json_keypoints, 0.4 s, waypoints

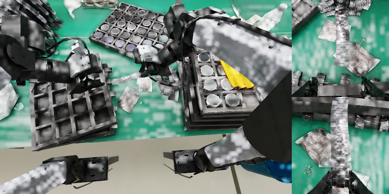R 314 -24 146, -5 68 -73, 97 21 13, 20. L 281 123 180, 24 -68 -69, -97 -22 -12, 47. Camera 51 -2 547, 38 -6 -92, -7 -100 3
{"right": {"points": [319.6, -105.7, 233.8, 294.5, -28.7, 143.1, 333.3, -20.3, 148.2]}, "left": {"points": [252.1, 204.6, 262.7, 248.2, 115.4, 175.8, 313.5, 129.9, 184.0]}}

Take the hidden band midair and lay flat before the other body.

{"right": {"points": [318.7, -106.3, 237.1, 294.4, -25.4, 150.1, 328.6, -18.2, 154.4]}, "left": {"points": [263.7, 184.6, 233.9, 254.9, 93.7, 149.0, 321.0, 104.0, 158.0]}}
